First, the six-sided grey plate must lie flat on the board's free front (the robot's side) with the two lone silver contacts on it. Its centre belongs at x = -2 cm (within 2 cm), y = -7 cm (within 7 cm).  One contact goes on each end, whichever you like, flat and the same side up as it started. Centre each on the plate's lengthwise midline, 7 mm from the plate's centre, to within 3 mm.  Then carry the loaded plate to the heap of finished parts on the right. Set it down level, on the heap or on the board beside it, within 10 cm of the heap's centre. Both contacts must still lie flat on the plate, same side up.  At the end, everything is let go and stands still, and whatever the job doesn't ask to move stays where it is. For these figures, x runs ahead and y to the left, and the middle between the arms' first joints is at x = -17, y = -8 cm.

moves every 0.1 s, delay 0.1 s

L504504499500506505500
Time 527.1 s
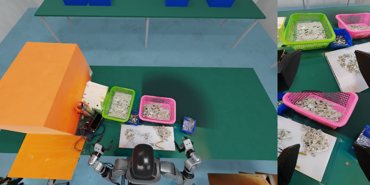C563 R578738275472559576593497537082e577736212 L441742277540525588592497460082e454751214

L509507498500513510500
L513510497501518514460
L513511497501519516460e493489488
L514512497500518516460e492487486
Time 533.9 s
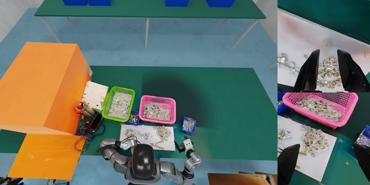C563 R578738275472559576593497537082e577736212 L488784266501600497405500470026e442731265

hold
L502498502
L501498503
L501498503
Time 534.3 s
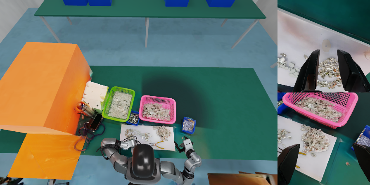C563 R578738275472559576593497537082e577736212 L488784266501600497405500470026e443730266

L501498503
L501498503
L501498503
L501498503
L502498503
L502498503
L501498503
L501498503
L501498503
L502498503
L502498503
L501498502
L501498502
L501498502
L501498502
L501498502
L501498502
L501499502
L501499502
L500502504501496500500
L499505504501493500500
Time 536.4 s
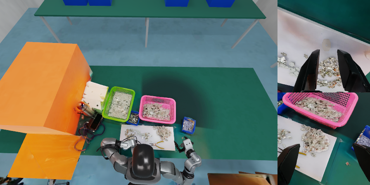C563 R578738275472559576593497537082e577736212 L488784266501600497405500470026e443730266

L498505504501493500500
L499506503501496500500
L500507503
L500508502
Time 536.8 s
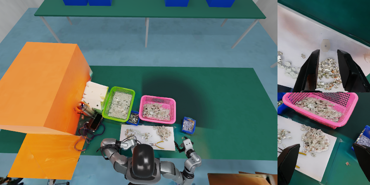C563 R578738275472559576593497537082e577736212 L488786266501600497407500463026e443731266

L501507502e503498504
L501506502e503497505
L500505501
L500506499
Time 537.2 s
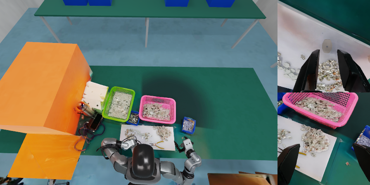C563 R578738275472559576593497537082e577736212 L488788267501600499407501463026e443731266

L501505501
L501506501
L500505501
L500505500
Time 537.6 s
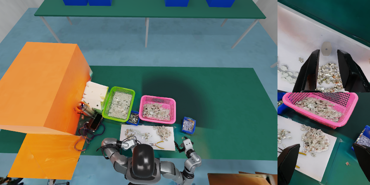C563 R578738275472559576593497537082e577736212 L488790267501600498407500463026e444731266

L501505500
L501505500
L501505501
L500505500
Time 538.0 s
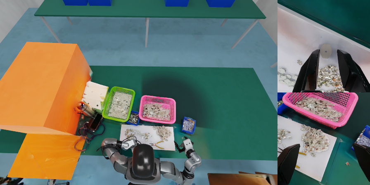C563 R578738275472559576593497537082e577736212 L488791267501600498407500463026e444732266

L501505500
L501506500
L501505500
L501505500
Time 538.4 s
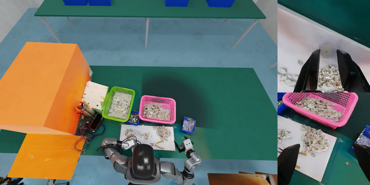C563 R578738275472559576593497537082e577736212 L488791267501600498407500463025e444732266

L500505500
L500505500
L500505500
L500505500
L500504499
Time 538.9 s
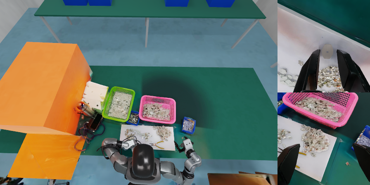C563 R578738275472559576593497537082e577736212 L488791267501600498407501463025e444732266

L500504499
L500502499
L500500499
L500500499500500500488
L499501499500500500488
L500501499500500499493
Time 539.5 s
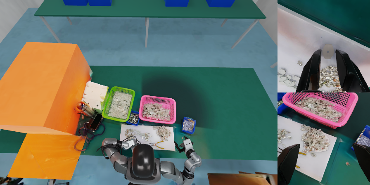C563 R578738275472559576593497537082e577736212 L488791267501600498407500463019e444732266

hold
hold
hold
L500499500
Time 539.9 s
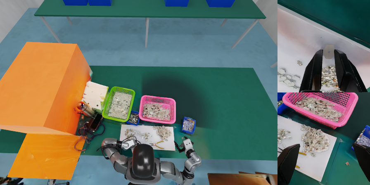C563 R578738275472559576593497537082e577736212 L488791267501600498407500463017e444732266

L500497500
L506493501
L512489502
L516490504
L516493504500501500500
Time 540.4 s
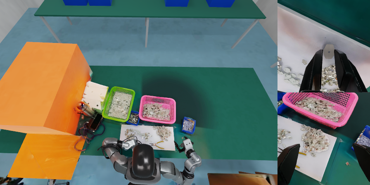C563 R578738275472559576593497537082e577736212 L490790267502600498407501464017e445732267

L516496504
L513497505
L512498505e515498512
L512498505e515496513
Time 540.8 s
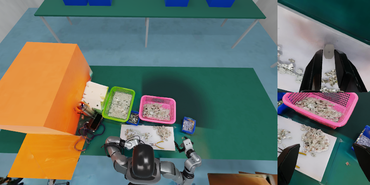C563 R578738275472559576593497537082e577736212 L496788267502600498406501465017e450734270

L511500503
L509501502500500501500
L509500504
L507499504
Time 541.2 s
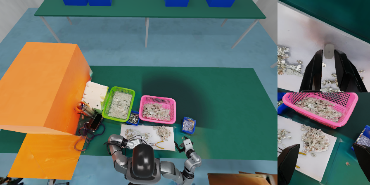C563 R578738275472559576593497537082e577736212 L499788268502600498406501466017e455734273

L506500504
L507500504e509494508
L508500504e511493509
L506501503501501500500
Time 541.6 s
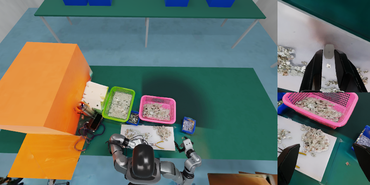C563 R578738275472559576593497537082e577736212 L502789268501600498406500466017e458734274

L505502502
L506500503
L506499504
L506500504
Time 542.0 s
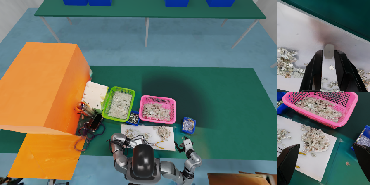C563 R578738275472559576593497537082e577736212 L503789268501600498406500467017e460733276

L506501504
L507501504e508496505
L506501504501501499500e507495505
L504501503
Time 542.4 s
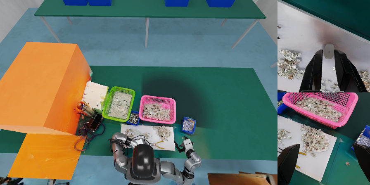C563 R578738275472559576593497537082e577736212 L505790269501600498406500467017e462733276

L502502502
L503502503
L503502503
L503502502
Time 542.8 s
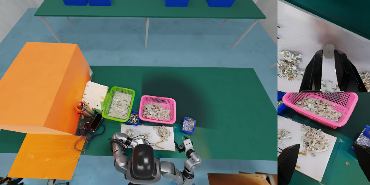C563 R578738275472559576593497537082e577736212 L505791269501600498406500467017e462732277

L502501501
L502500500
L502500501
L502500501
L502500500
L502500500
L502500501
L502500500
L502500500500501500509
